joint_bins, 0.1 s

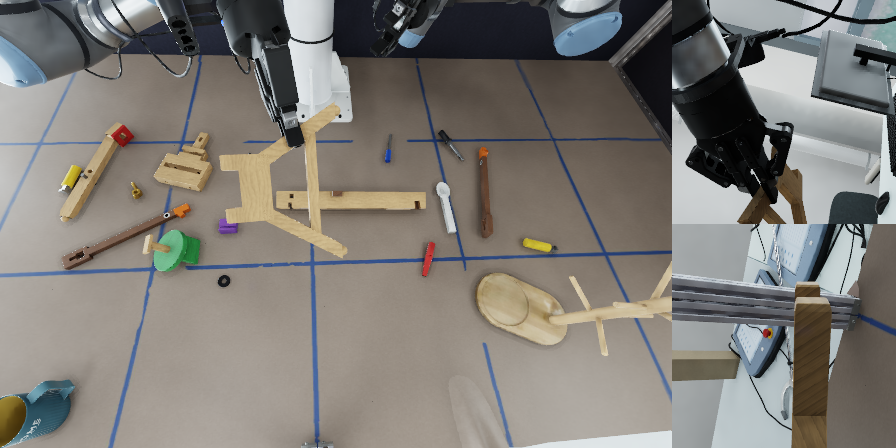R joints 29 -47 115 -81 65 -224, 551 -22 415, 80 28 -54, -50 -21 -84, 15. L joints 9 -104 -116 -201 -32 -266, 289 136 384, 80 -60 3, -12 -21 -97, 58. Camera 807 5 703, -41 7 -91, 6 100 5

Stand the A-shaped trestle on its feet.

128 128 127 133 130 128 0 128 128 128 128 128 128 169
